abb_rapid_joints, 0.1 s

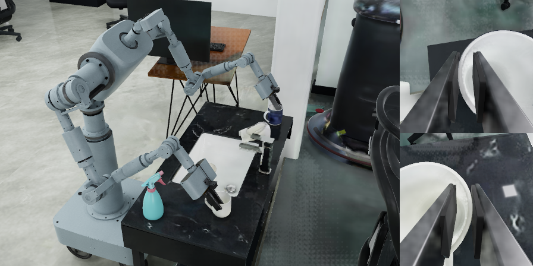R joints 159 -79 -94 -102 5 90 13, 591 -353 70, 64 -9 -76, -15 -99 -1, 13. L joints -150 -78 100 -104 -14 84 -4, 666 442 83, 60 -11 -79, -18 -98 0, 12. Camera 922 -1472 1206, -28 78 -56, 94 34 0
T_ROB_R: MoveAbsJ [158.6,-78.8,-94.4,-101.9,4.8,90.0,13.3], vmax, fine, tool0;
T_ROB_R: g_MoveTo 13.2;
T_ROB_L: MoveAbsJ [-150.4,-78.5,99.8,-104.2,-14.3,84.1,-3.7], vmax, fine, tool0;
T_ROB_L: g_MoveTo 12.0;

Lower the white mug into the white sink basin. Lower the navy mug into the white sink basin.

T_ROB_R: MoveAbsJ [158.3,-79.9,-93.2,-102.0,3.9,89.8,12.0], vmax, fine, tool0;
T_ROB_R: g_MoveTo 0.0;
T_ROB_L: MoveAbsJ [-150.4,-78.5,99.8,-104.2,-14.3,84.0,-3.7], vmax, fine, tool0;
T_ROB_L: g_MoveTo 0.0;
